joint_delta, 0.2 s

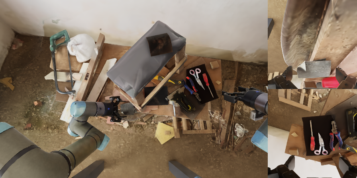R joints 57 -93 125 -145 -66 -41, 545 -458 202, 50 18 -85, -26 96 5, 88. L joints 57 -53 127 -198 -122 46, 477 78 14, 12 -71 -70, 99 7 10, 87. Camera 337 20 977, 27 1 -96, 1 -100 0

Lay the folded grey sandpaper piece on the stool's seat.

R500500500500500500499 L493511494493505494497
